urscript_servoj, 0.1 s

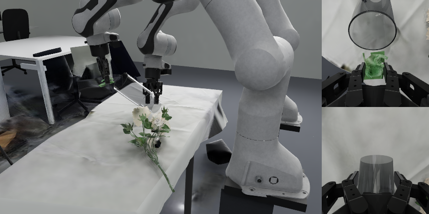R joints 25 27 -20 -128 45 139 46, 502 -171 64, -11 31 -95, -82 51 26, 66. L joints -8 39 -16 -83 3 117 68, 650 -20 196, -10 -10 -99, -71 71 0, 33. Camera -31 1012 526, 36 -87 -35, -92 -38 1
servoj([0.4335, 0.4662, -0.3565, -2.2297, 0.7847, 2.4236, 0.8084]) # right
rq_move(58) # right
servoj([-0.1440, 0.6824, -0.2772, -1.4408, 0.0501, 2.0415, 1.1803]) # left
rq_move(156) # left

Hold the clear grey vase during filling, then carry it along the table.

servoj([0.4966, 0.4915, -0.4142, -2.1631, 0.6213, 2.3249, 0.9997]) # right
rq_move(178) # right
rq_move(255) # left
